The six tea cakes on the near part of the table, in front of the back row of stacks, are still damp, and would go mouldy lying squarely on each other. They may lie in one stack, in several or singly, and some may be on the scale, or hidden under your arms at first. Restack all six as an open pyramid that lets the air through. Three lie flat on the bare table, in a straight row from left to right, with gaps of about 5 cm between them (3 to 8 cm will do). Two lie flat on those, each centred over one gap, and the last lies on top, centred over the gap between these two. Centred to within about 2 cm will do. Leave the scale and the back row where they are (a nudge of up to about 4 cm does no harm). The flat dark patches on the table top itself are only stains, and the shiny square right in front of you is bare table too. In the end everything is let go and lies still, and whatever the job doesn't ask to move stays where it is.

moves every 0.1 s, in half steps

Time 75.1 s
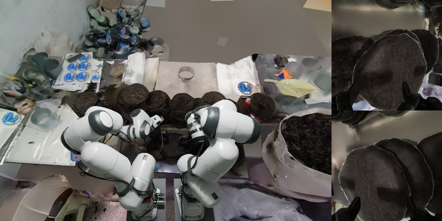C558 R536813376451587507586550485079e562652326 L502811381545589491588454485076e427665328

R595438477496502492500 L571456484
R601464474496504496500 L586476489498502504500
R599484477494506498500 L592490497498504502500
R595498483494506502500 L598496505
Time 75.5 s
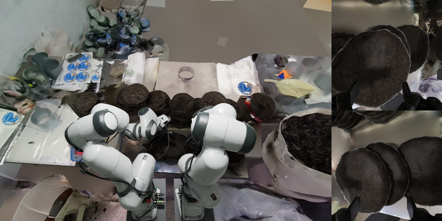C558 R551807373455589508588546484079e554646317 L513807377544589488588455484076e433662329

R592502489494506504500 L603498512
R592502497496506504500 L601500520504500500500
R590502503496506506500 L600502525
R590504503496504506500 L600500527504500500500
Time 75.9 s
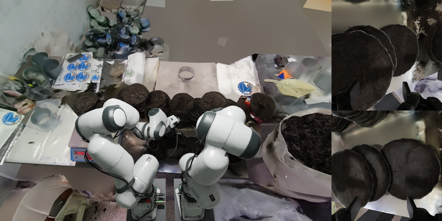C558 R565806371456590509588544483079e558647315 L528806376544589488587455482076e441662336

R590508505496504506500 L602500524
R592512505496506506500 L604500524502500500500
R592514503496506506500 L605500522
R594514503496506508500 L605502522502500500500
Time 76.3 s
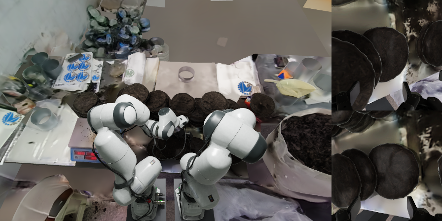C558 R579805371457590510588544482079e564648314 L542806377543590488587456479076e450663343

R594514501496506508500 L607502522
R596516501496506506500 L607502520502498498500
R598518499496506506500 L609502520
R598518499494504506500 L609504518500498496500
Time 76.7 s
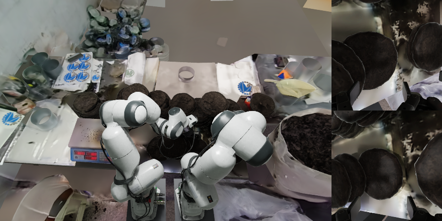C558 R593805371457590512587544480079e570650314 L556806377542590489587457477076e461664347

R598518497494504506500e569534514 L611506516500500496500
R600520496494504506500e569536514 L613508514
R600520496494504504500 L615508512
R598522497494502504500 L617512510496498494500
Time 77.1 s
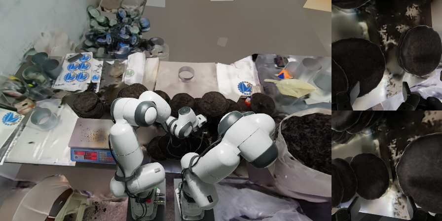C558 R607804370457589514586545478079e576653314 L570804378541591490587458475076e471665349

R598524497494502504500 L617514510496498494500
R600526494494502504500 L617518508494500494500e576542536
R602526490494502504500 L617522508494500494500
R604528488494502504500 L616524506494500496500
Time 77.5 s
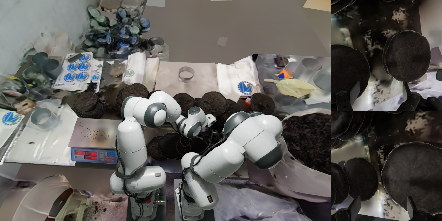C558 R620804371458589515586545477079e582656314 L584803379542590491586457473076e482666351

R603528486494502504500 L614526504494502496500
R605530484494502504500 L614528502492500498500
R601542484494502504500 L606542502492500498500
R591552483494502504500 L596554505490500499500
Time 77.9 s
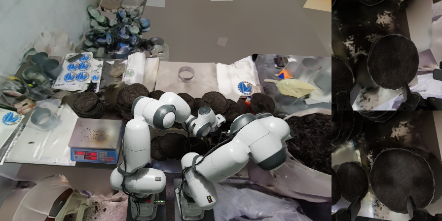C558 R633804371458589516586545476079e588660315 L598803379543590491585456471076e490669352

R571556484494502504500 L574558504490500501500
R549564483494500504500 L554568503490498501500
R535566484494498504500 L536574504492498500500
R525566483492496504500 L526574505492498502500
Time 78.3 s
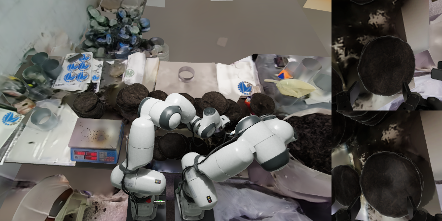C558 R640809371458589517585545474079e595665316 L606807379544589490585455471076e497675354

R523562483494496504500 L522568505494498500500
R523558483494498502500 L522562505
R521550481494498502500 L520554503
R519546481494498500500 L518552503
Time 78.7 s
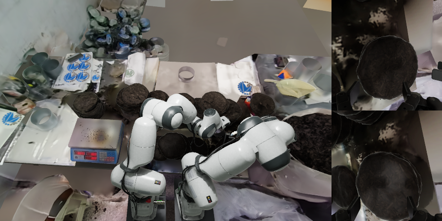C558 R642813371457588517585547474079e598669317 L607811379543589488585455472076e499678356

R517546481494496500500 L514552503
R515548481494496500500 L512554503
R513552481494496500500 L512556503
R513548481494496498500 L512552501
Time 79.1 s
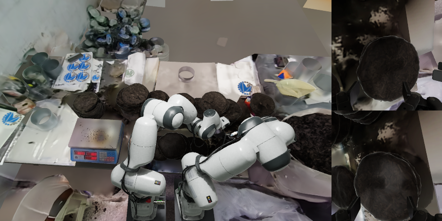C558 R642815371456588517584547474079e599670317 L608814379543589488585455473076e500680356

R513544481494498498500 L512546501
R513538481494498498500 L512542501
R513534481494496500500 L512538503
R513532481494496500500 L512538503
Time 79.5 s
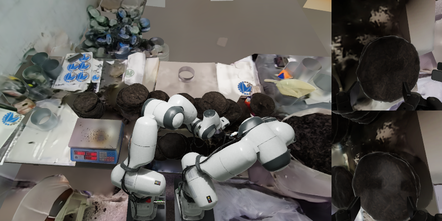C558 R642816371457589517585546474079e600671317 L608814379544589488585455473076e500681357

R511532481494496500500 L510538501
R509530485 L510536499
R507522490 L510528497
R506512496 L506516500
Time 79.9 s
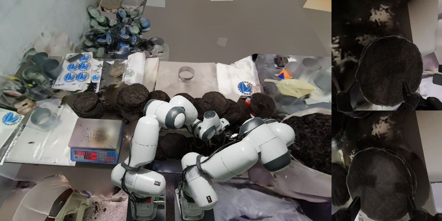C558 R643820369456589514585546475079e602673318 L609819379544589488585455473076e502684358

L502504502
R500494500 L498496502
R498492500 L496490502
R496492500 L494492500
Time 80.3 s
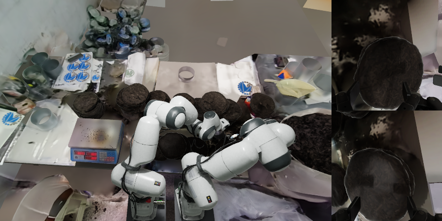C558 R644821369456589514585546475079e602674318 L610820379544589488585454473076e502686359

R496492498 L494492498
R496492498 L494492496
R496492498 L494492496
R496492500 L494492496
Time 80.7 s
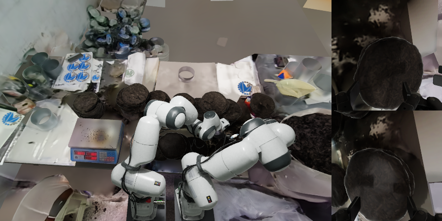C558 R644821369456589514585546474079e602674318 L610820380544589488585454473076e502686359

R496492498 L494492496
R494494498 L494494496
R492496498 L492496494
R492498498 L492498492
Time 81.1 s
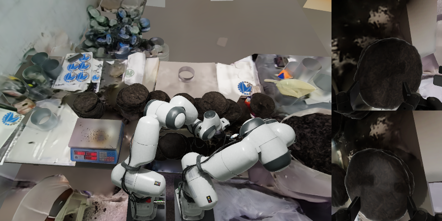C558 R644820369457589514585546474079e602673318 L610819380544589488585454472076e502685359

R492500498 L494500492
R496500500 L496500496
hold
hold
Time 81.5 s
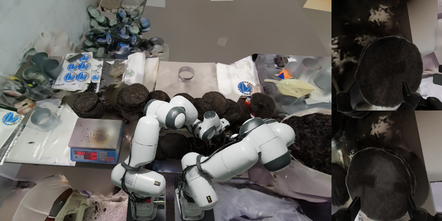C558 R643820369456589514585546474079e602673318 L609819379544589488585455472076e502684359

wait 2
R500512498 L500514502
R500524498502500498500 L502528504
R500544496 L502550500
R502564496 L504570496
R506582496500500498500 L510588493
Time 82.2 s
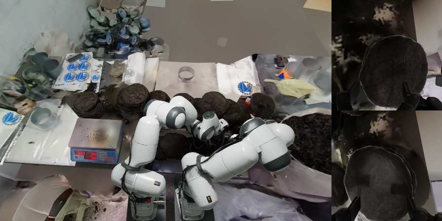C558 R642823368456589513585546473079e603674318 L607823379542590487586456473076e503686359

R510594495 L516598493498500498500
R514594495 L524594499
R518588499 L528588506
R516566501 L533568510504500496500
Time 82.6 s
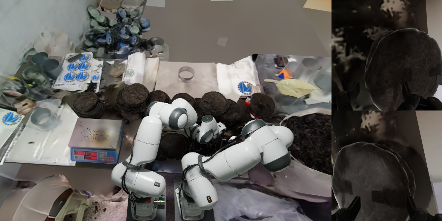C558 R641833367456589513584546472079e606680319 L606833377541590485586456475076e505692361

R514548501502498496500 L533552512504500496500
R508528502502500496500 L535536510
R502516504 L535526508
R496510506504500496500 L532524506504500498500
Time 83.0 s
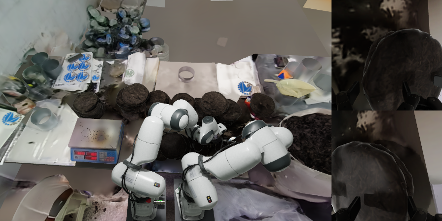C558 R641835367456589513584545472079e607682319 L607835377541590485586456475076e507695362

R490508509 L530526504
R486506509 L532526504
R484504509 L532526502
R478504509502502500500 L536524500500498498500
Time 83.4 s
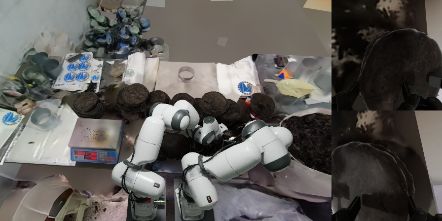C558 R640836367458590513585544472079e607681320 L609835376541590486586456474076e508695361

R471502512502500504500 L536524500
R465502512502500506500 L538524500500498496500
R461502514502500508500 L538524500498496494500
R449500517503500510500 L542522498498496494500
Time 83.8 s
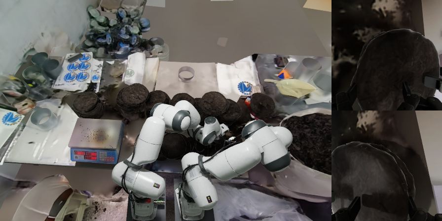C558 R640836367458590513585544472079e607681320 L611834376542590486586456473076e509695361

R439500517503500512500 L550520495498496492500
R423498522503500518500 L564516490497496488500
R407498525503500522500 L577512486497496486500
R403494525503498522500 L577506484497496486500
R399490526503498524500 L579500480497496484500
R399474526503498526500 L575478476495496484500
R399456526505498526500 L571454472495496482500
R399436524505498526500 L571434472493496482500
R403418523505500526500 L572414470493496482500
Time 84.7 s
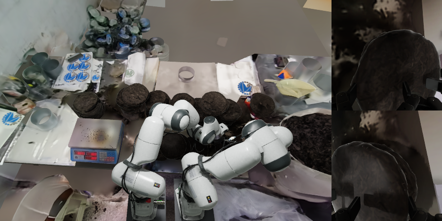C558 R639833367457589513585545472080e606680319 L611833376543589485586455475076e507694361

R405418523505500524500 L574410470495498484500
R405424523505500524500 L574410468497500484500
R405446523505500522500 L574426466499500486500
R405464525505500522500 L572442464499500486500
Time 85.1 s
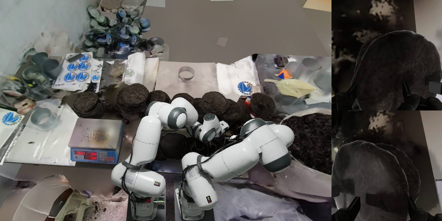C558 R639825367456589513585546473080e603674317 L611826377544589485585454475076e504691361

R405478525503500522500 L574456464497498488500
R407484527503500522500 L574462466497498486500
R409486529505500522500 L576462468497498486500
R411486529505500522500 L578462468497498486500
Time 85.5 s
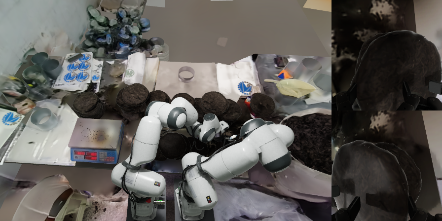C558 R638825366456589513584546472080e602673317 L610826377544589485585454475076e503689361

R411486529505500522500 L578462468497498486500
R411484529505500522500 L578462468497498486500
R396476532505502520500 L560450467497500486500
R380466535505506520500 L542440468497504486500
R358454536505508518500 L520428471497508486500
R366458535505506518500 L528430470497508486500
R356454532503506516500 L519428475499510486500
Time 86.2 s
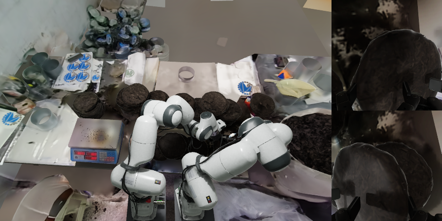C558 R632822368456589515583546470080e599670317 L603823377543589483585454475076e498686361

R347456528503506516500 L511430475501512486500
R365464525503506516500 L529440472501510486500
R355466526503506516500 L521442475501512486500
R349476526501506514500 L515452477503514484500
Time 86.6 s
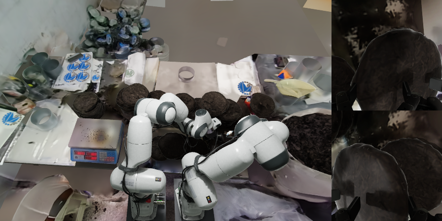C558 R623818369457589517582546468080e594664316 L594820378542589482584454472076e490682362

R339484527501506514500 L505462480503516484500
R357486526501504514500 L523464477501512484500
R361504526501504516500 L527482478501510484500
R365518527503504516500 L533498482501510482500
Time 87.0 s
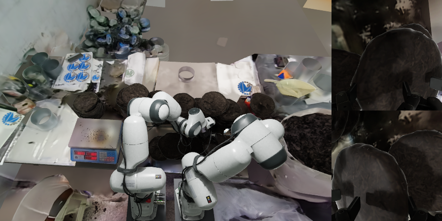C558 R612819369457589518581546465080e590662316 L584821380541589480583454468076e483681363

R378532531503502516500 L547512485503510484500
R386540532503500516500 L559524489503508484500
R406544535505498516500 L575528486503506482500
R422546536505496516500 L589528483503504482500
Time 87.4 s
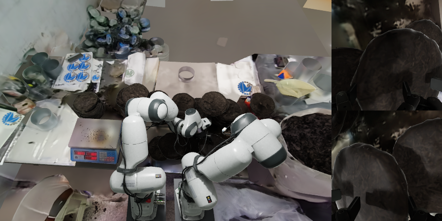C558 R605824369457589518580546462080e591663317 L578825381540590480583456465076e481683364

R434544534505496516500 L599526482501502482500
R440540533505496516500 L603522482501502482500
R442534533505494516500 L605518484503502482500
R444532531505494516500 L605514484503502482500
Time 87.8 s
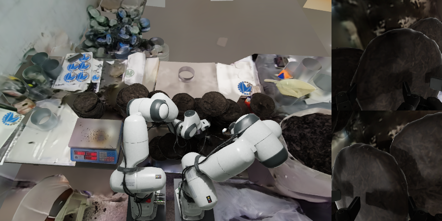C558 R605829369457589518580546462080e595666319 L577830381539590480583456465076e482686365

R444528529505494514500 L603512482503502482500
R443526527505494514500 L599510482503504482500
R441526527505494514500 L597510483501504482500
R441524527505492514500 L597508485501502482500
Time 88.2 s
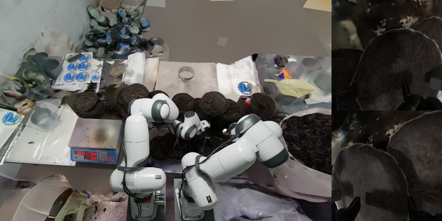C558 R605832369457589518580546462080e597669319 L577833380540590480583456465076e483688366

R441524527503492514500 L595508485501502482500
R441526527503492514500 L595510485503502482500
R439524527503492514500 L597506483503502482500
R439522527503492514500 L597506483503502484500
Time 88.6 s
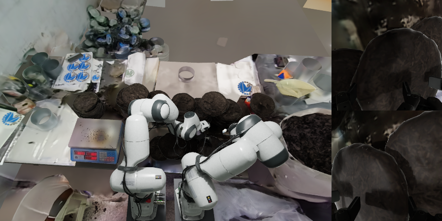C558 R606834369457589518580547462080e598670320 L578834380540589480582455465076e483689367

R439516527503492514500 L597506483503502484500
R437514526503492514500 L595506483503502484500
R437510526503492514500 L595506483503502484500
R437510526503492514500 L595506483503502484500
R437508526503492514500 L595506483503502484500
R437508526503492514500 L595506483503502484500
R437508526503492514500 L595506483503502484500
R437508526503492514500 L595506483503502484500
R453508519503494510500 L576506490503502486500
R469508512502494508500 L556506495503502488500
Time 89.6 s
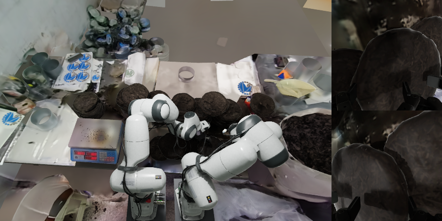C558 R606834369457588518580547462080e599671320 L578834380540589480582455465076e483689367

R490506501502496502500 L528506502504502492500
R510504491502498498500 L503504510504502494500
R515492489 L493494510504502496500
R521480485502498496500 L485482511
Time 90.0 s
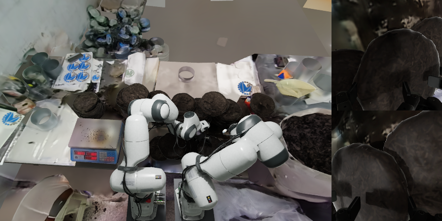C558 R606834369457589518580546462079e599671320 L577834381540589480582455465076e483689367

R509444487 L476446507502500498500
R493408490 L470410504
R464382494500494498500 L448382499500500500500
R440366497500494498500 L424370498500498502500
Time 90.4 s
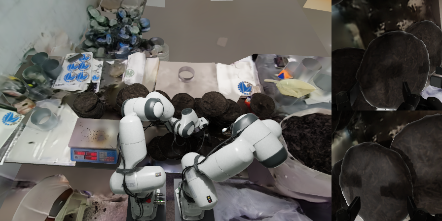C558 R606826368457588518581547463079e593665318 L575825382542588480582453466076e476684365

R422372502498494498500 L406378497500494504500
R412384505498494496500 L395392494498492504500
R414404507498496496500 L399412494498492504500
R418420509498496498500 L409426493498494502500
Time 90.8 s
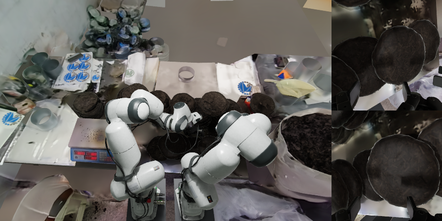C558 R594809368456589514582546467079e575652314 L561808382541589479584454470076e462670354

R422434510498496498500 L418438499500494500500
R425444514 L424444502500494500500e456448426
R423452518500498500500 L424452506502494500500e460454428
R421458520502496500500 L422458508502494500500
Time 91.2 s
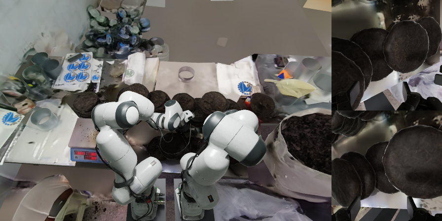C558 R580801368455589509583545469079e560647312 L546801380541589478586455475076e451662343

R419466521502496500500 L420466510502492500500
R417474523502496500500 L419474513502492500500
R415480523500496498500 L419480515502492500500
R413484525500494500500 L419482519502492498500
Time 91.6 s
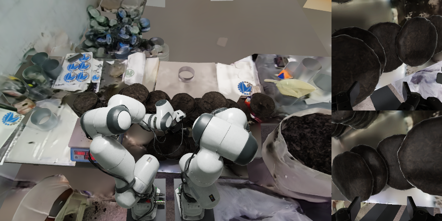C558 R568799368454589505584545471079e552645311 L532799378540589478587456480076e445659334

R413484527 L421484520504492498500
R413486529502496500500 L421484522504492498500
R413486529502496500500 L421484522504494498500
R413486529502494498500 L419484523504494498500
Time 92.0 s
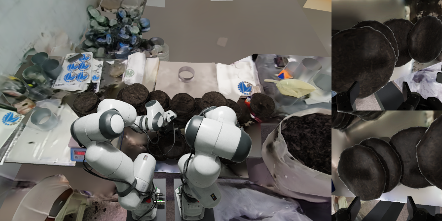C558 R554799370453588501585545473079e546644311 L518799377541588478588455485076e439657327

R413488529504494498500 L419484525504494500500e491482450
R413490529504494498500 L417486527504494500500e495482454
R419502528504496498500 L421498528506494500500
R427512528504496498500 L430508530506494500500
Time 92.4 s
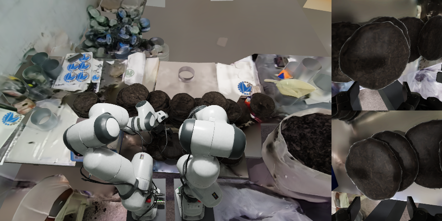C558 R542799370454589497586544476079e542644311 L505799376542588478589455490076e436656320

R446514529 L450508529506496500500
R460524528 L466518530506498500500
R468530530504502504500 L478520531508500500500
R472536530504504506500 L486524533508502500500
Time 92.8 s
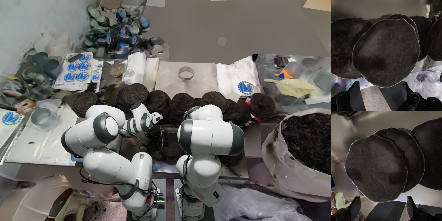C558 R537801370456590496588542479079e541644311 L499802375543588477589455493076e435657320

R472536532504504506500 L492522538510502499500
R474532532504504506500 L496520544512502499500
R476528535506502506500 L501516546512504499500
R478524537506502506500 L505514548512504499500
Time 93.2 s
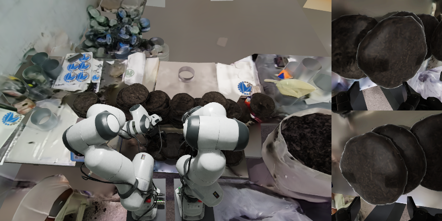C558 R536807369456590495588542477079e547646317 L496807374542588476590456494076e435658323

R482522539506502506500 L507514548512504497500
R482522537506502506500 L509514550512504497500
R484518537506502506500 L511510549512502495500
R486514535506500506500 L513506549512502495500
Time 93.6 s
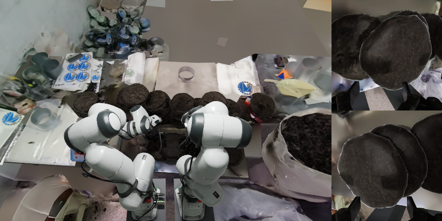C558 R535809370456589495588542477079e551647319 L495809374540588476590457494076e435658324

R488508535506500506500 L515500549512502495500
R490506533508500506500e511508521 L517498549512502493500
R492504533508500504500 L517498549512502493500
R492504533508500504500 L515498549512502493500
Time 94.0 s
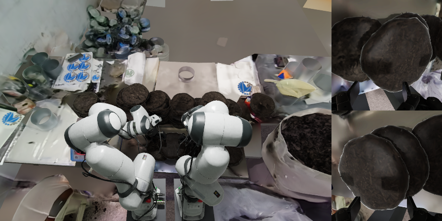C558 R535809371455589496587543477079e551647321 L495809376540589478590458492076e435658325

R491504527506500504500 L516498541510502493500
R495504518 L516498527506502494500
R498504508 L513500513
R502504504 L506500504
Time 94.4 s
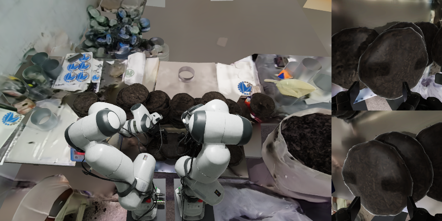C558 R534810374454589498587545478079e552648323 L497809380542589481589456490076e434660327

R502500500
hold
L496500498
R498496498 L494498498
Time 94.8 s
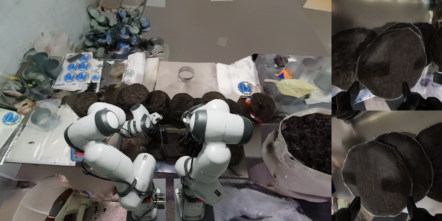C558 R534810374453588498586545478079e553648323 L498809380543588481588455490076e433661327

L494498498
L494498498
R502496498 L494498498
R502496498 L496498498
R502496498 L496498498
R502496498 L494498498
R502496498 L496500498
R502496498 L496498498
R502496498 L496500498
R502498498 L496500498
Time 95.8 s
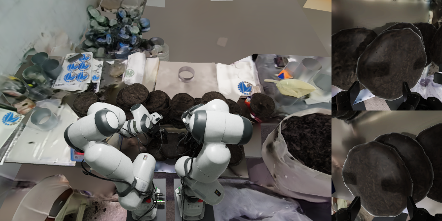C558 R534810375453588498587545478079e553648323 L498809380543588481589455490076e433661327

R500498496 L496500496
R500500494 L496500496
R498500494 L496500496
R498500496 L498500496
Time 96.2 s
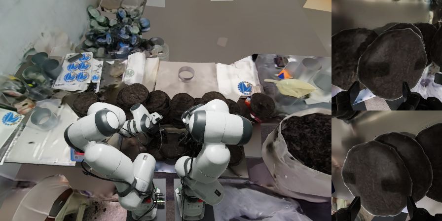C558 R534810374454589498587545478079e552648323 L497809381543588481589455490076e433661327

L498500496
L500500494
L500500494
L502500496
